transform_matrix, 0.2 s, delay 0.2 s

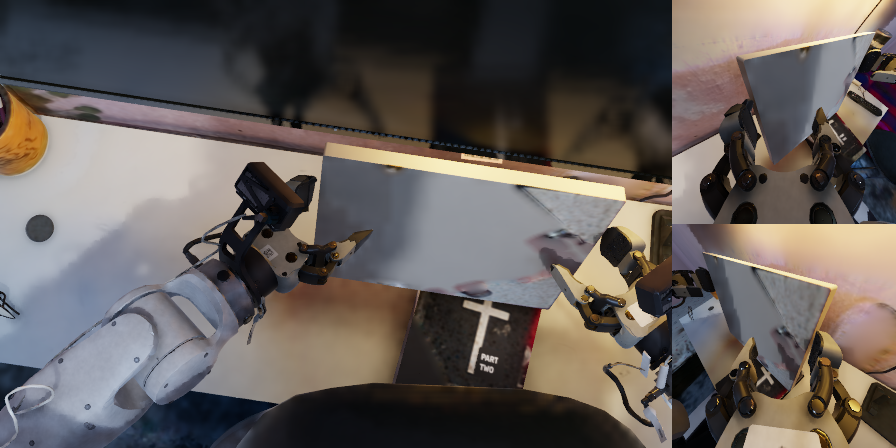R 353 -237 241, 75 62 -23, 60 -78 -16, 75. L 376 43 250, 67 -68 -30, -64 -74 21, 75. Camera 196 32 1031, 21 2 -98, 8 -100 0
right matrix: 0.278 0.603 0.747 0.353 0.020 -0.782 0.623 -0.237 0.960 -0.158 -0.230 0.241; gripper: 0.075
left matrix: 0.361 -0.645 0.674 0.376 -0.053 -0.735 -0.675 0.043 0.931 0.208 -0.300 0.250; gripper: 0.075

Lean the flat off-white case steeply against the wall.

right matrix: 0.209 0.649 0.731 0.361 -0.013 -0.746 0.666 -0.161 0.978 -0.149 -0.147 0.259; gripper: 0.070
left matrix: 0.284 -0.675 0.681 0.383 -0.035 -0.717 -0.696 0.092 0.958 0.174 -0.227 0.262; gripper: 0.070
